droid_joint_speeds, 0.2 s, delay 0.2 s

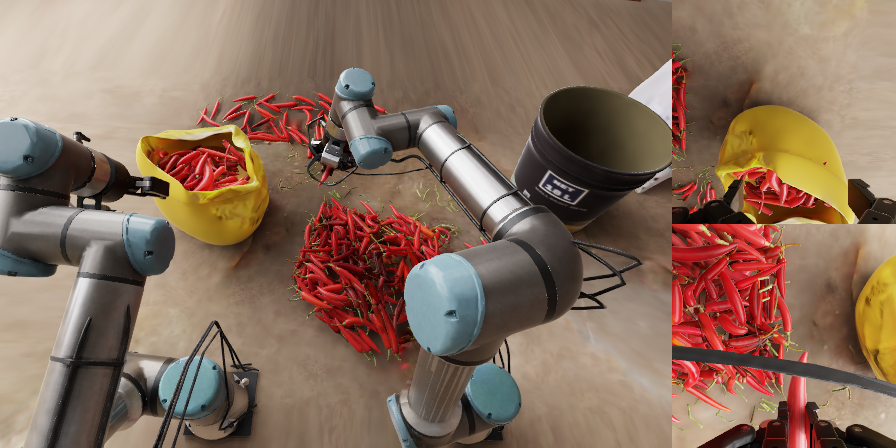R joints 107 -78 90 -113 -83 35, 544 44 268, 16 17 -97, 27 94 21, 16. L joints 84 -131 113 -101 -87 -5, 321 417 422, 48 0 -88, 0 100 0, 87. Camera -157 36 1031, 56 -2 -83, 1 -100 3

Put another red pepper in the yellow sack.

[0.32, 0.57, -0.94, 0.29, -0.06, 0.22, 0.82, 0.00, 0.00, 0.00, 0.00, 0.00, 0.00, 0.00]
